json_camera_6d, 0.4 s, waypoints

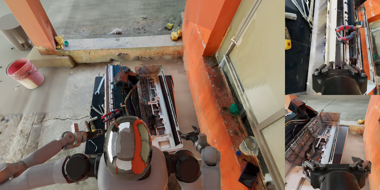R 292 226 1181, -25 -34 91, 95 -25 16, 102. L -257 260 1225, 65 -1 76, 67 -46 -58, 23. Camera 1331, 0 -54 -84
{"right": {"position": [0.292, 0.226, 1.181], "rotation": [-0.169, -0.906, -0.388, 0.954, -0.249, 0.164], "gripper": 0.102}, "left": {"position": [-0.257, 0.260, 1.225], "rotation": [-0.360, -0.887, 0.289, 0.672, -0.461, -0.579], "gripper": 0.023}}

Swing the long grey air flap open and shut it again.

{"right": {"position": [0.292, 0.226, 1.181], "rotation": [-0.169, -0.906, -0.388, 0.954, -0.249, 0.164], "gripper": 0.102}, "left": {"position": [-0.267, 0.273, 1.240], "rotation": [-0.368, -0.884, 0.288, 0.676, -0.467, -0.570], "gripper": 0.023}}
